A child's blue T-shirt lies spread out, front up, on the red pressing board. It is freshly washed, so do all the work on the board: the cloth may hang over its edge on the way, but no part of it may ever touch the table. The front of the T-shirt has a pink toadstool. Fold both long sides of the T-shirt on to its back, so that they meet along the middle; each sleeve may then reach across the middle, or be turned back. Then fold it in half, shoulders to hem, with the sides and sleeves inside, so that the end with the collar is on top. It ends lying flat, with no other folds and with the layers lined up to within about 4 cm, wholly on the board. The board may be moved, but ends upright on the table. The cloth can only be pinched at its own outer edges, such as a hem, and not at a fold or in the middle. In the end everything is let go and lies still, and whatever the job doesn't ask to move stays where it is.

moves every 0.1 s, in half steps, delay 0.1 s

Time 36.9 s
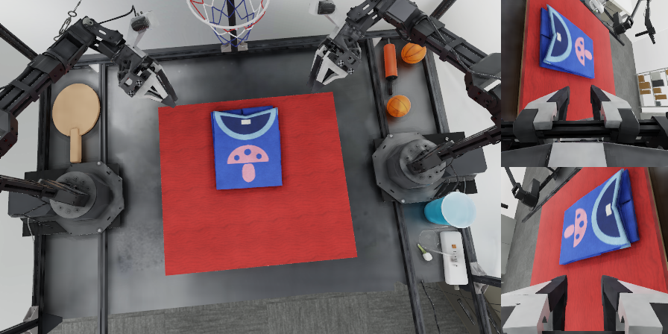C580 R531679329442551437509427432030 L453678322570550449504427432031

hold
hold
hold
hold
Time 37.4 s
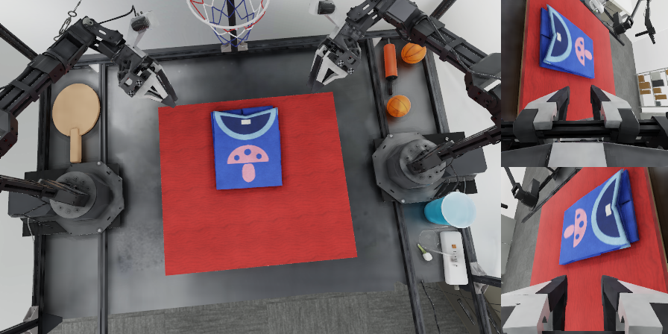C580 R531679329442551437509427432030 L453678322570550449504427432031

done
